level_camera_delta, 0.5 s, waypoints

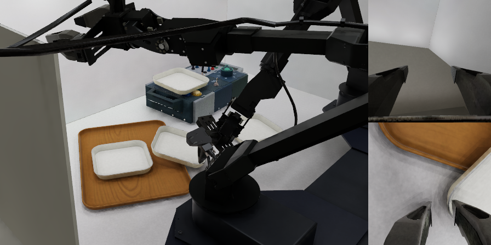R 57 577 846, -37 89 27, -51 -44 74, 21. L -206 190 695, -88 8 47, -45 19 -87, 68. Camera 604, 0 48 88, 100 0 0

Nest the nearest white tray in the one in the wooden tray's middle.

R493497502499502502501 L500500500500500500500
